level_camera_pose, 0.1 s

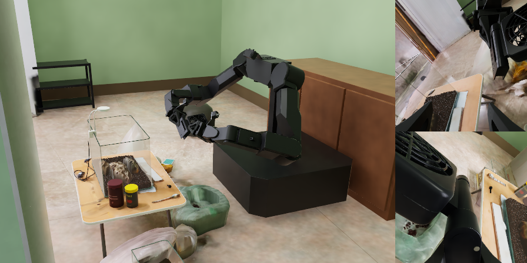R -90 638 1845, 29 40 -87, -73 -49 -47, 21. L -16 588 1642, -65 8 76, 64 59 49, 54. Camera 800, 0 34 94, 100 0 0
R478659711529540413427451453021 L496647661435508576564559549054

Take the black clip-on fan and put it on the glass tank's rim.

R477655704534532411430446454000 L496649661439510578566560545045
